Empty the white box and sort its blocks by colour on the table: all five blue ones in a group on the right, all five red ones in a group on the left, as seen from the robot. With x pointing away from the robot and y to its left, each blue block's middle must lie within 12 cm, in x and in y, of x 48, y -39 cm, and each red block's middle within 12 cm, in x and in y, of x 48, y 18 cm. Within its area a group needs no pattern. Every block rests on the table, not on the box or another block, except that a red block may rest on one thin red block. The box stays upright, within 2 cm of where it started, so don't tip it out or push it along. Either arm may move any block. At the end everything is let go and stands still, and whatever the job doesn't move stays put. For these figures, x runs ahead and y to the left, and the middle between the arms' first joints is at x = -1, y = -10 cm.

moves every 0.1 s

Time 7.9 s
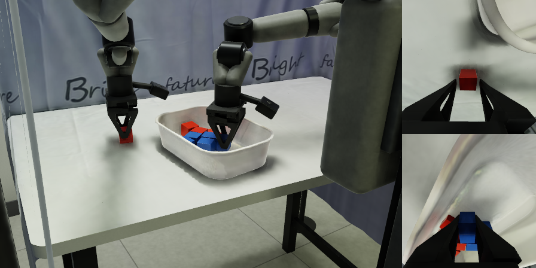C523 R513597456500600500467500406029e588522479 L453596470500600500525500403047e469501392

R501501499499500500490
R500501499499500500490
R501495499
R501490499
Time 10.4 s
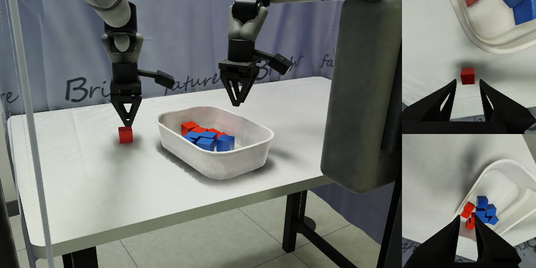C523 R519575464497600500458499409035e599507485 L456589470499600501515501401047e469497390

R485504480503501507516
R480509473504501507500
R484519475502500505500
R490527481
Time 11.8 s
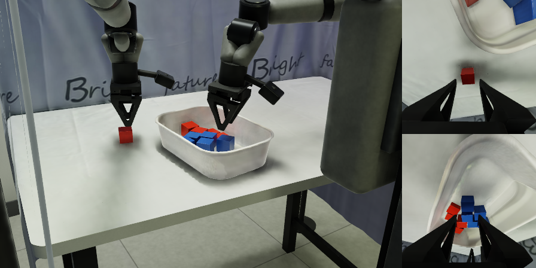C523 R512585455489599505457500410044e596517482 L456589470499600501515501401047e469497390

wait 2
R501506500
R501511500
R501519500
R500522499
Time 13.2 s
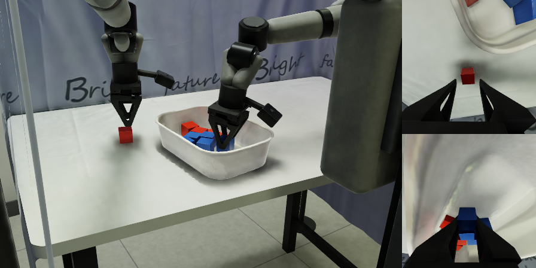C523 R512597455489599505457499410029e595523479 L456589470499600501515501401047e469497390

R501501500500499500490
R501501500500500500490
R501495500
R501489499
R500474500
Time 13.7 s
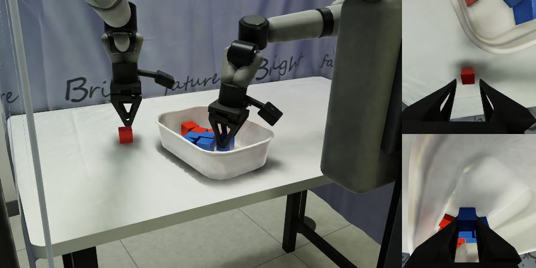C523 R512595453488599504458499409029e596522480 L456589470499600501515501401047e469496390

R500463503
R508455515501503500490 L503496500501507502500
R515451526501507500490 L505491500502514503500
R529462545502515500490 L514486502502524505500
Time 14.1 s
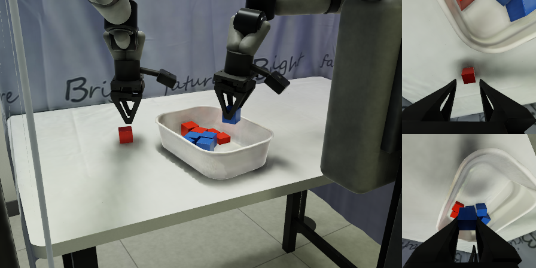C523 R516578458488599504452498412029e602512483 L457587470496600502501502400047e469495389

R539476554502521499490 L521485503503531507500
R547492559501526498490 L536485506504535508500
R546498558500527499490 L544485507504537507500
R544503555500528500490 L549488507503536507500
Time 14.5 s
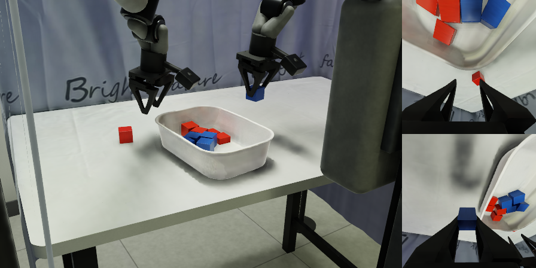C523 R532575481491599510425500433029e621502483 L471581472488599509453502412047e469490388

R545509553500528500490 L550490507504534507500
R545515551499528499490e534496489 L548497506503529505500
R544517552499528499490e527499490 L545503506503525504500
R540523546499528499490 L530511505502515502500
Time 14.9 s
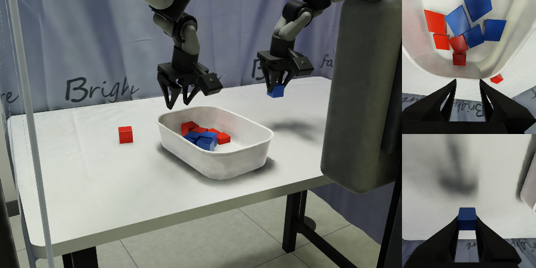C523 R549581502496599513406500467029e633500480 L486581474484597518424499435047e470489390

R537525542499527500490 L522517502501508500500
R528525533499523500490 L512515501500503499500
R523525527499520500490 L507516497
R513524515499512501490 L502509499
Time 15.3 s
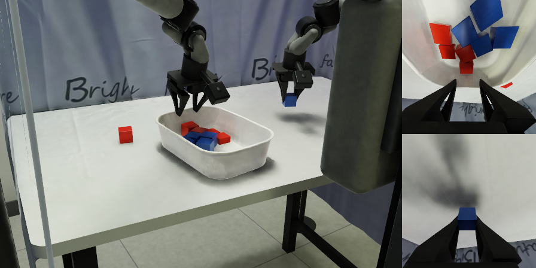C523 R561592514500599512400501496029e636502478 L490585475484597519420499439047e470492393

R507523508499507501490 L502505500
R501517504 L503503500
R497511503 L502502499
R496503503 L503502499
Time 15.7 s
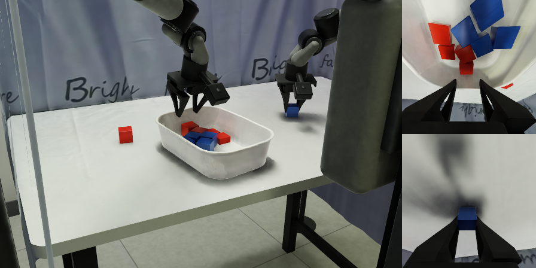C523 R562598515500599511400500500029e635506478 L490585475485597519420499439047e470492393

R498499503 L503502499
R499499502 L502502499
R499499502 L502501500
R499499502
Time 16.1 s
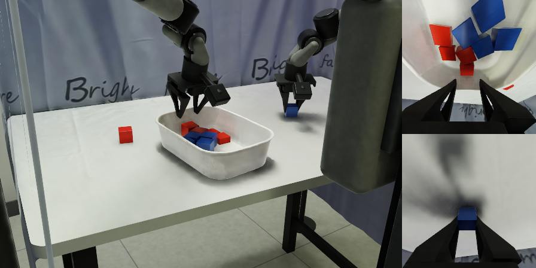C523 R562598515500599512400500500029e635506478 L491586475485597519421500439047e470492393

R499499502
R499499502
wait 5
R500499500500500500521 L502505500500501500500
R500499500500500500521 L503509500500503500500
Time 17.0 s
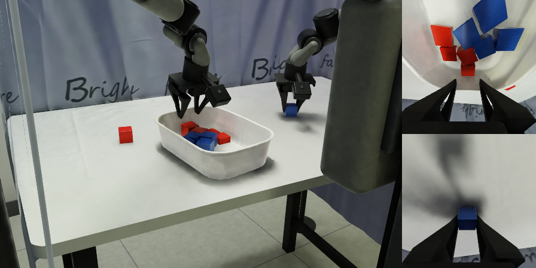C523 R562598515500599512400500500040e635506478 L491587475486597520420500440047e471493393

R500499500500500500515 L502517499
L499522499
L500522498
L500518499
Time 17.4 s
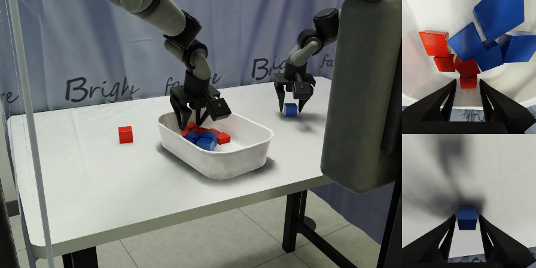C523 R562598515500599512400500500048e635506478 L492595475486597520419500442047e471497395

L499511500
L498507500
L498504500500500500471
L498503500500500500471
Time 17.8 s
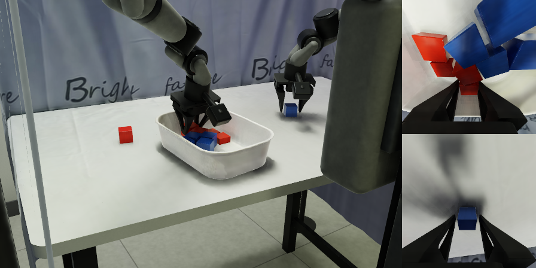C523 R562598515500599512400500500048e635506478 L492597475487597520419501442032e471499396

L498501500500500501483
L498501500500500501490
L498501500500500501490
L498500500500499501490
R500494500 L498495500
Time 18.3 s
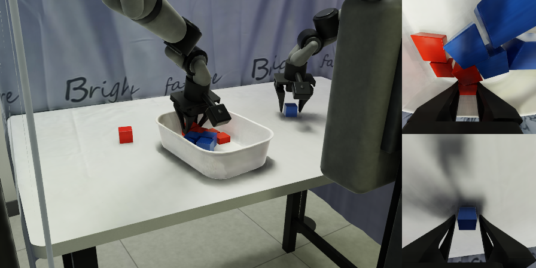C523 R561598515500599512400500500048e635506478 L492597475486597520419501441029e471499395

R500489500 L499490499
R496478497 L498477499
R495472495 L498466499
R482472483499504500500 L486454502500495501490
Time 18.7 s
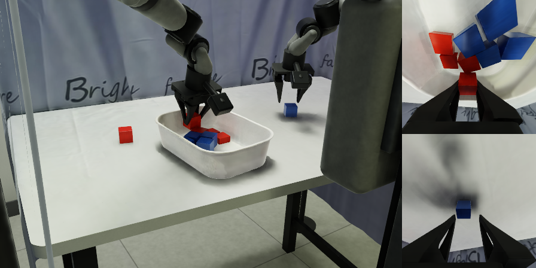C523 R559589514500599512400499502048e635503478 L493589475487597520420501440029e471494394

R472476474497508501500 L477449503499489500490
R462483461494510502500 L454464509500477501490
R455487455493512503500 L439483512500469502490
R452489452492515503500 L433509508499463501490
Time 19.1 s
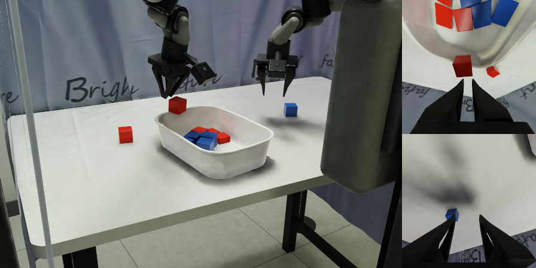C523 R544582502499600507402498521048e631506480 L474577480479597516444501417017e470489392

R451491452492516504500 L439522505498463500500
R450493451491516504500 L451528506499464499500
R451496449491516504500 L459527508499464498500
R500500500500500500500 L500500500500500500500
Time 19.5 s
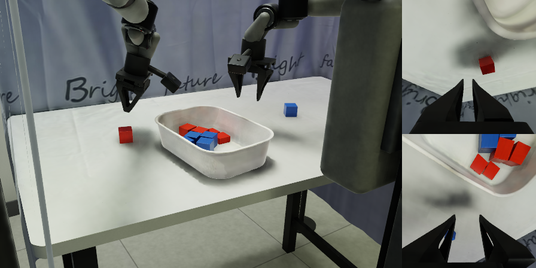C523 R527579485494600497408496540048e620515481 L454586481474597504486500401017e471497398

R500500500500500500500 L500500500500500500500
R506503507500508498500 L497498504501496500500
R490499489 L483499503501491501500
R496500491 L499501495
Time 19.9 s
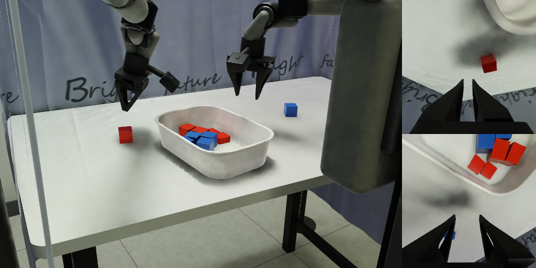C523 R527579487494600498410496544048e620515481 L453585483473596505488502401017e471497398

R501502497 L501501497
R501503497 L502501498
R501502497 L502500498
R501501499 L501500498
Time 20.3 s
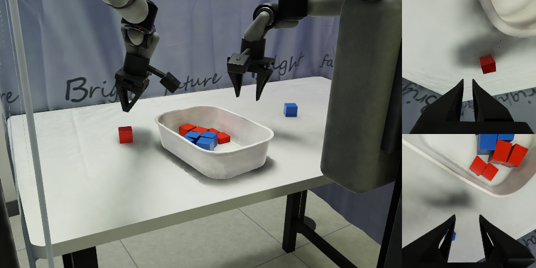C523 R528579486495600497410496544048e620515481 L453586482474596505488502401017e471497398

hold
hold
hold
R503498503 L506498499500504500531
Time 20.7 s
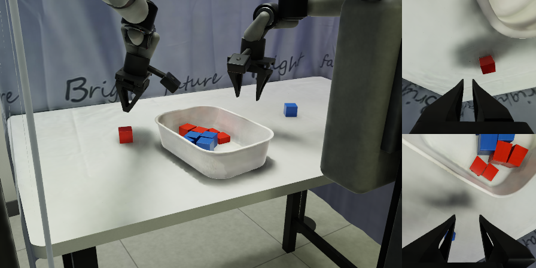C523 R528579486495600497410497543048e620515481 L454586482474597505487501401023e471497397

R507497505 L511496498500509500531
R518494510 L523494494499517500519
R524490515e521474500 L529489494500522500500
R527494518e522472499 L543485492501524500500
